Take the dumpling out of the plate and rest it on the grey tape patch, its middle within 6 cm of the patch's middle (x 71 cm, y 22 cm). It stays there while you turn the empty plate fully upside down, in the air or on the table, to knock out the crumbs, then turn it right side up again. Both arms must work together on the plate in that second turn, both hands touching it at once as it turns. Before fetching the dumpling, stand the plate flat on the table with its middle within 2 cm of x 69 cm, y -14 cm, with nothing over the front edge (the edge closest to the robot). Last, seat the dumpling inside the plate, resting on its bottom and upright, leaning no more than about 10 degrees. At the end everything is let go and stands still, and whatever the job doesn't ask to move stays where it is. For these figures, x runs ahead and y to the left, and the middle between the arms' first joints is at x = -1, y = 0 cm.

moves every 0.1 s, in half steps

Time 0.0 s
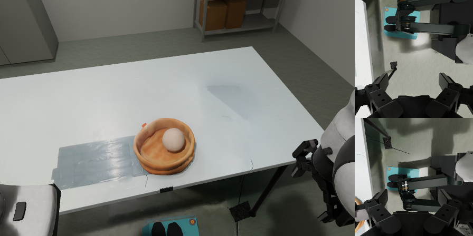C548 R572616298502600499520499402085e597555181 L448615268500600500524500403085e476556152

L501498506500502500500e499498504
L499496524502510502500e494490519
L499494551501520504500e487480540
L501494578503530507500e479470565
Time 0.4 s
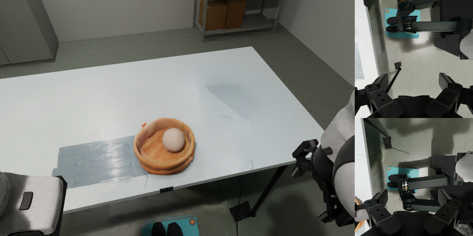C548 R572616298502600499520499402085e597555181 L448614275498600501513502401085e475553157

L506494602503538507500e475466583
L510496619505544507500e474468597
L519502637502552509500e474472615
L528512652504558509500e478480628
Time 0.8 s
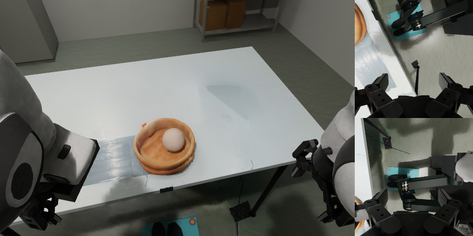C548 R572616298502600499520499402085e597555181 L452615301493600506477504403085e470548178

L540524661504560509500e482490637
L552536663504564509500e487502641
L564550664504566509500e493516644
L576562663506566510500e499528643
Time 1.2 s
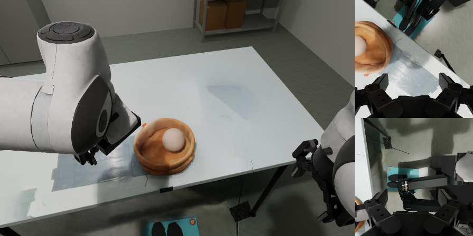C548 R572616298502600499520499402085e597555181 L464624335491599513433504426085e468549206

L583572652507564508500e504540636
L588578638505562507500e511550627
L589582624505558507500e517558618
L586584609505552505500e518564604
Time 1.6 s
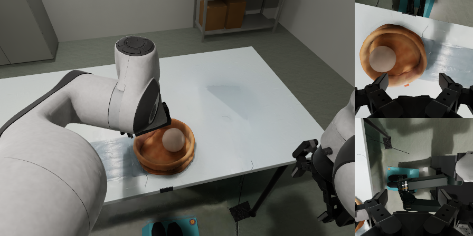C548 R572616298502600499520499402085e597555181 L481639359493598520409502459085e470558230

L582582590505548505500e518562586
L570572571505540503500e517558569
L560560554505532503500e517548553
L543544536503524503500e512536538
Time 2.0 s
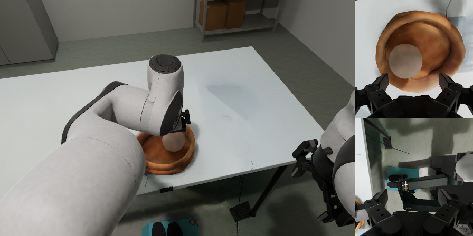C548 R572616298502600499520499402085e597555181 L498656375498597525400500491085e473570245

L524524522502512502500e505522522
L506506510e502508509
L497498503
hold
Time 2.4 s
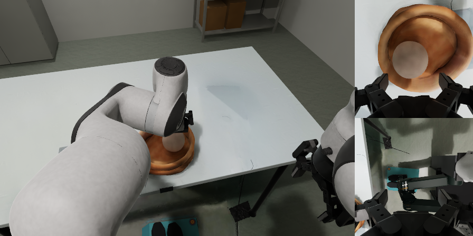C548 R572616298502600499520499402085e597555181 L500658377498597526400500494085e474573248

hold
hold
L505514495
L512526490
L512542494
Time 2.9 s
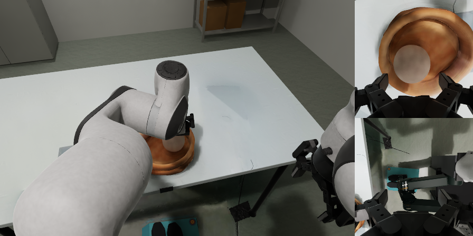C548 R572616298502600499520499402085e597555181 L501662376498597525400500494085e475573248

L507546504
L501540506
L500528508
L501520506
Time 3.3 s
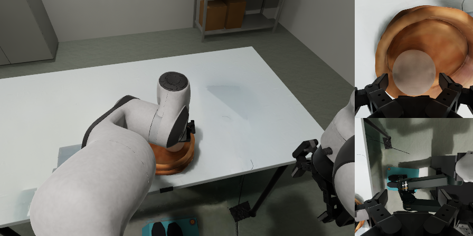C548 R572616298502600499520499402085e597555181 L502669376498597525400500494085e475575250

L500518508
L500518508
L500514508
L499514506
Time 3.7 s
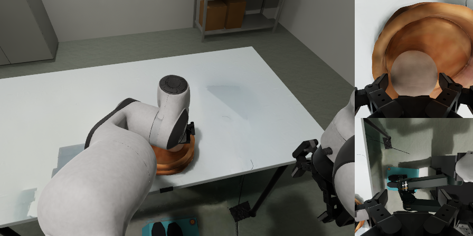C548 R572616298502600499520499402085e597555181 L502672377498597525400500494085e475577252

L499514506
L501506504502500500460
L502498502502500500460
L500496500500500500460
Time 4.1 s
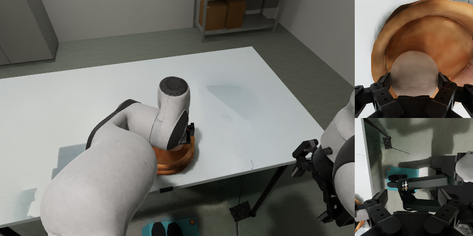C548 R572616298502600499520499402085e597555181 L502673378499597526400500494074e475578252

L498500500500500500460
L498500500500500500460
L500500500500500500460
hold
